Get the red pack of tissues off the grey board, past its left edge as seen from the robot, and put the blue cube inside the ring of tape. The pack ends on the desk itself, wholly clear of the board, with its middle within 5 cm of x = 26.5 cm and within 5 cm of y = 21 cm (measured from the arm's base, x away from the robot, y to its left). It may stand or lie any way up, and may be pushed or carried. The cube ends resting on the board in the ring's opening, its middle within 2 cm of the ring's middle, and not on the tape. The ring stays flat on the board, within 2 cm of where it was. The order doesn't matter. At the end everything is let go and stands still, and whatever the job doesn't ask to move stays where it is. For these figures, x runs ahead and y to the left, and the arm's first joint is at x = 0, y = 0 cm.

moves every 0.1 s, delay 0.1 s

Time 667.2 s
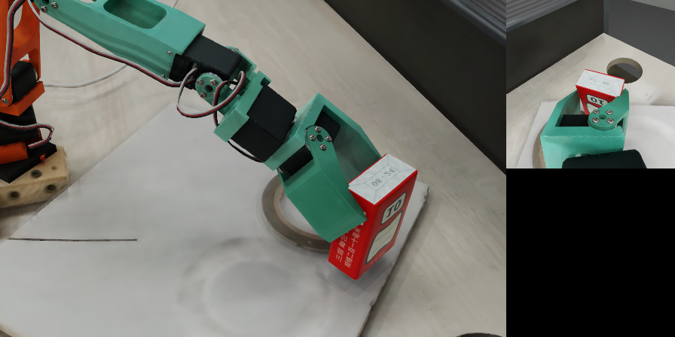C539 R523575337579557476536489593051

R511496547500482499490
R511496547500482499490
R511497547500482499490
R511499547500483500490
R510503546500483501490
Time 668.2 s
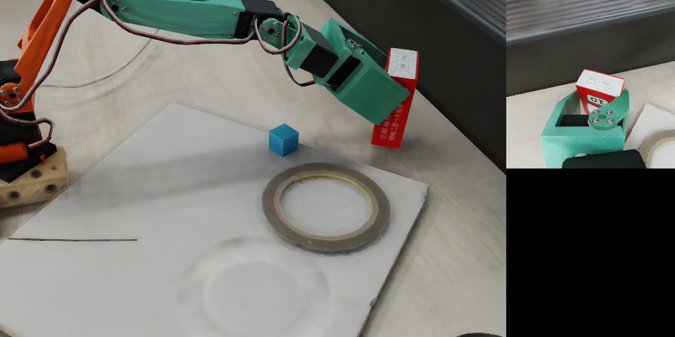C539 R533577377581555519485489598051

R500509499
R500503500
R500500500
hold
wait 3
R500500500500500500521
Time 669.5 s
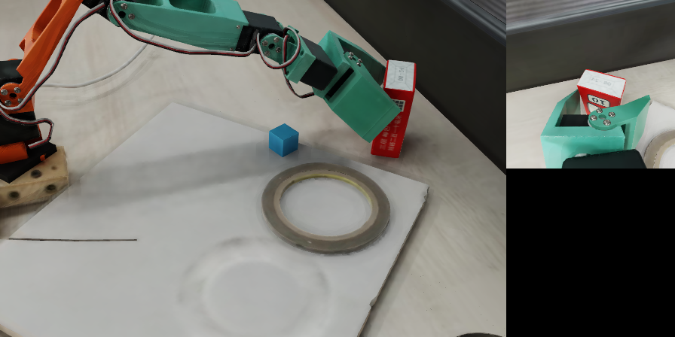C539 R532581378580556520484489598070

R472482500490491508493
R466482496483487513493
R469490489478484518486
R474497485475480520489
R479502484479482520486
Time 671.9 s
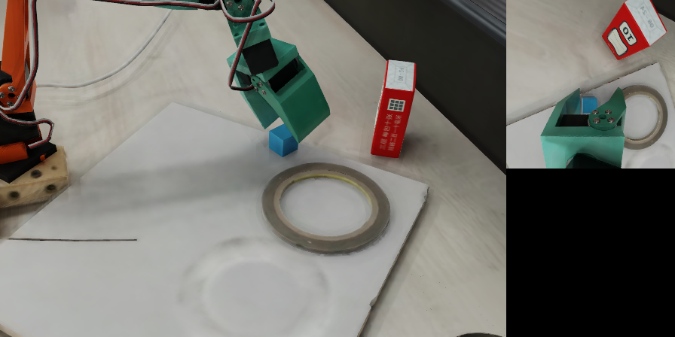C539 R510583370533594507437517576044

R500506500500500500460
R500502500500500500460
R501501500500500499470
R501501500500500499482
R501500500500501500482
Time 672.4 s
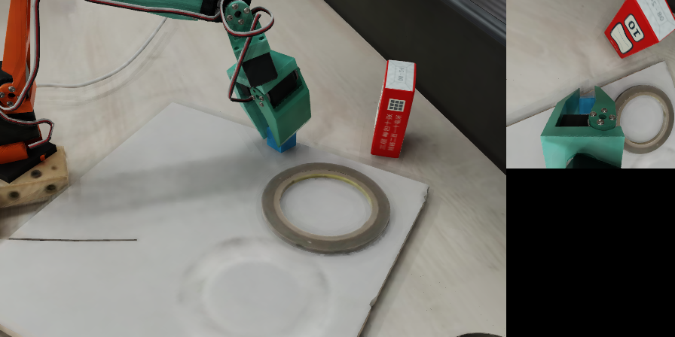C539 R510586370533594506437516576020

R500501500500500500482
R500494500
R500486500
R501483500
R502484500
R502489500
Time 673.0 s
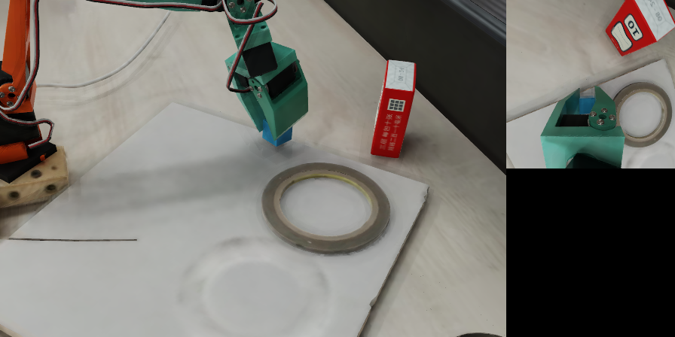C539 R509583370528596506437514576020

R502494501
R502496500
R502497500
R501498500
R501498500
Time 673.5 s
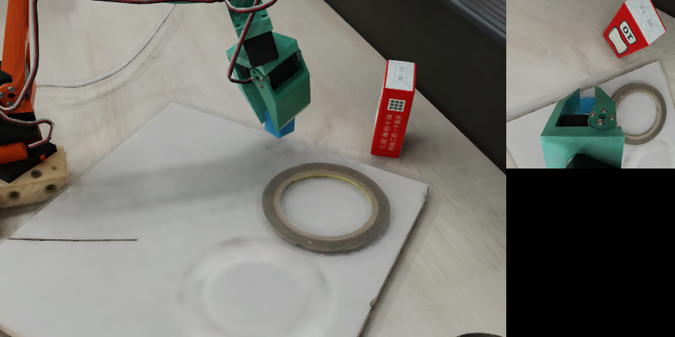C539 R509581370530595506437515576019

R501497500
R501498500
R501498500
R501497500
R501498500
R501498500
R501498500
R501498500
R505497491501505498490
R508497482501510498490
R513498469500515499490
R516500460500519500490
R516502459500519500490
R515504462500517500490
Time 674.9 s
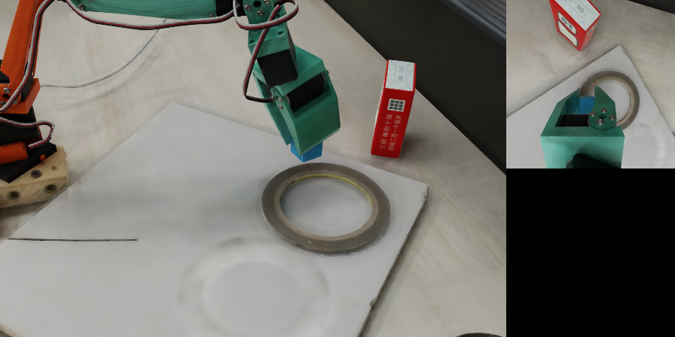C539 R515579356533594499456516589019

R509510476500510500490
R503517490500505501490
R502515497
R501513498
R501508500
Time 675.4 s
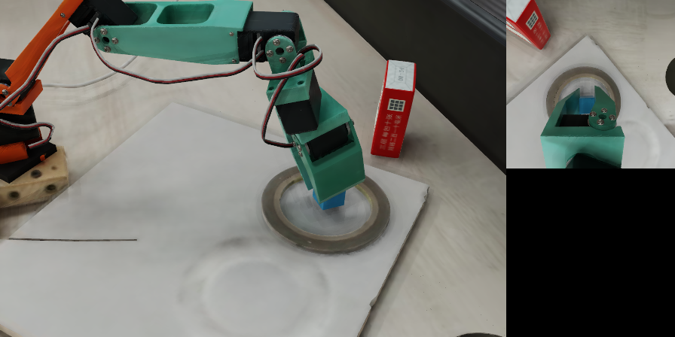C539 R519585348532594495468516593019

R501502500
hold
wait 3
R500501500500500499518
R500501501500500500518
R498501502500500501515
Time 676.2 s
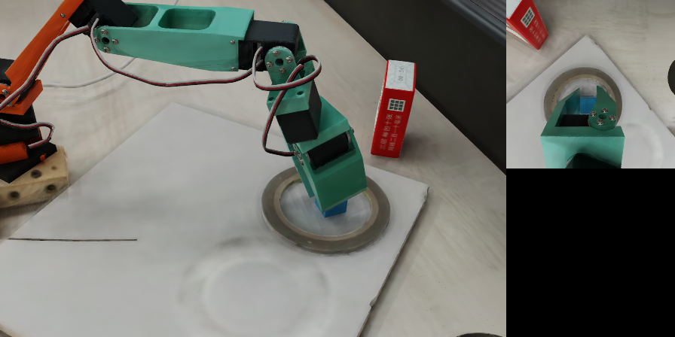C539 R519586348533594495468516593027

R499499503
R500485503500499498505
R501473502
R491462502499499498510
R481458503500500498508
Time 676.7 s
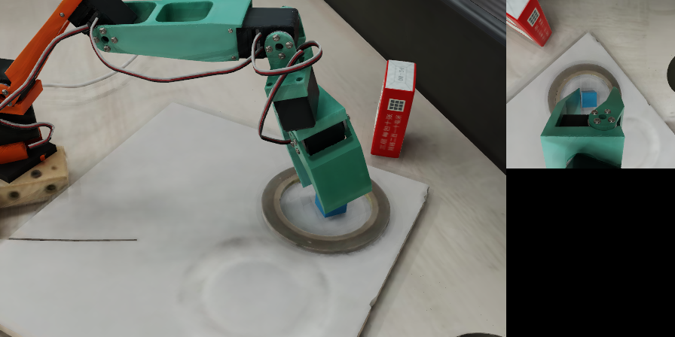C539 R517582348530595495467515593041

R481466503500500498508
R485476502
R491488502
R498493501
R499498501
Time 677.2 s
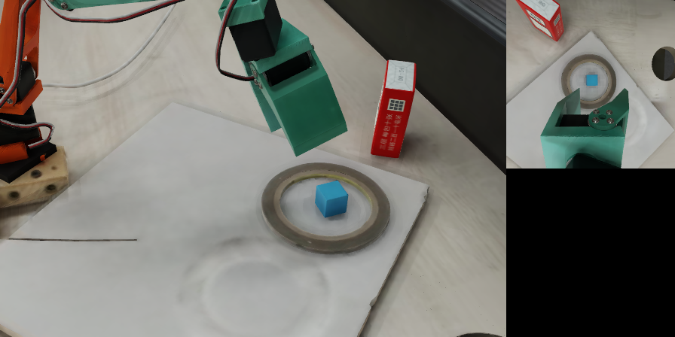C539 R511570349532595495467516593050

R499498501
R499497501
R499497501
R499497501
R500497501
R500497501
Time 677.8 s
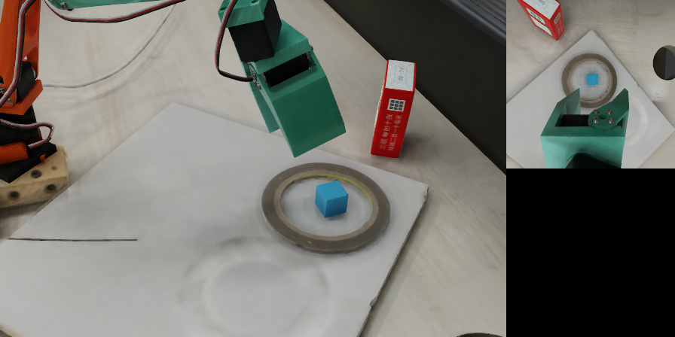C539 R510570349531595495467515593050

R499497501
R500497501
R500497501
R499497501
R499498501
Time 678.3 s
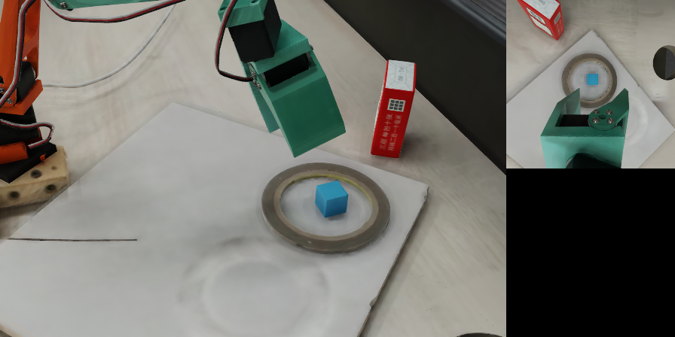C539 R510570349531595495467515593050

R500497501
R500497501
R499498500
R499497500
R500497501
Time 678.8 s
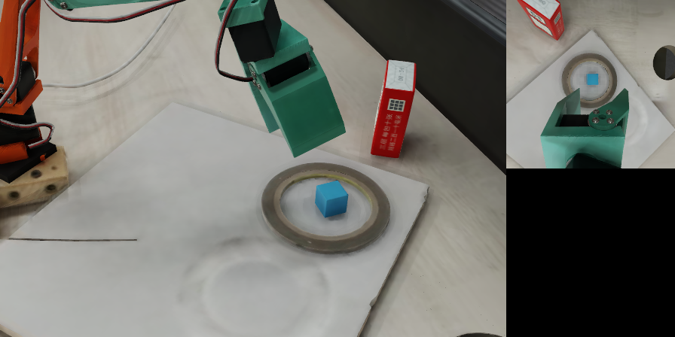C539 R510570349531595495467515593050

R500497501
R500497501
R499497501
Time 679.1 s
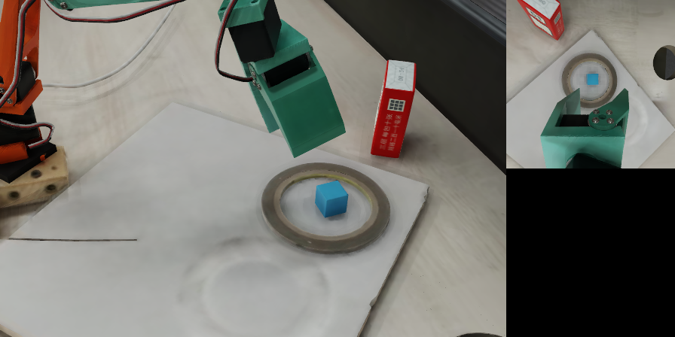C539 R510570349531595495467515593050

R499497501
done
